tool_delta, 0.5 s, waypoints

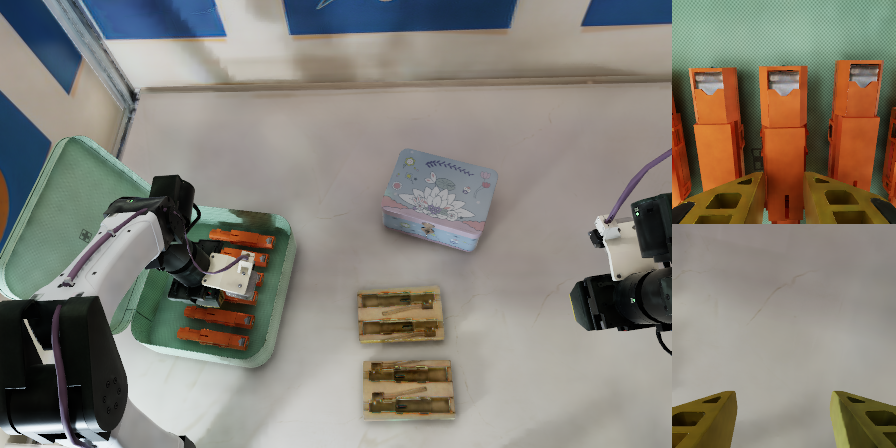R 290 688 220, -5 96 28, 99 1 14, 45. L -274 813 301, 18 98 -4, -18 -1 -98, 18. Camera 856, -8 89 46, 100 10 0

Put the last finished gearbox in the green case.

R500500500500500500499 L500501500499499501515
